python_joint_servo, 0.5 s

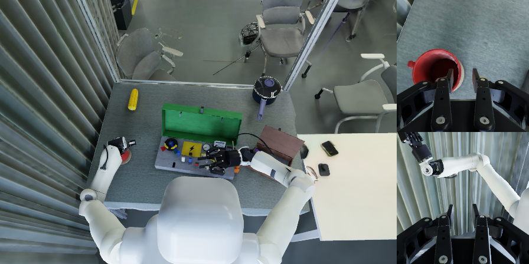R joints -63 -35 95 -78 -130 49 52, 340 -21 312, -24 96 14, -97 -25 2, 34. L joints -30 34 -26 -77 -44 33 -70, 486 385 125, 40 13 -91, 32 -95 1, 34. Camera -22 -19 1273, 47 2 -88, 5 -100 1
right.servo_j([-1.104, -0.607, 1.650, -1.357, -2.268, 0.858, 0.902])
right.gripper.move(0.034)
left.servo_j([-0.530, 0.597, -0.453, -1.340, -0.767, 0.582, -1.214])
left.gripper.move(0.034)

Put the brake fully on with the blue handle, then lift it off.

left.servo_j([-0.413, 0.621, -0.523, -1.777, -0.850, 0.645, -1.227])
